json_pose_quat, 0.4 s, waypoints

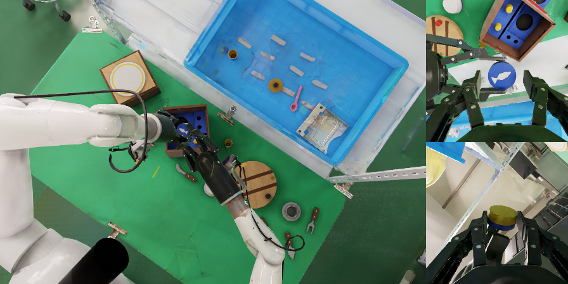R 463 62 328, 32 95 -4, -72 21 -66, 43. L 458 70 341, 29 -12 -95, 30 95 -3, 62. Camera 329 -141 1539, 13 10 -99, 60 -80 0
{"right": {"position": [0.463, 0.062, 0.328], "rotation": [0.668, -0.601, 0.401, 0.180], "gripper": 0.043}, "left": {"position": [0.458, 0.070, 0.341], "rotation": [0.154, 0.146, 0.976, -0.039], "gripper": 0.062}}

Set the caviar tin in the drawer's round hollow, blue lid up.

{"right": {"gripper": 0.029}, "left": {"position": [0.460, 0.068, 0.338], "rotation": [0.157, 0.150, 0.975, -0.040], "gripper": 0.029}}
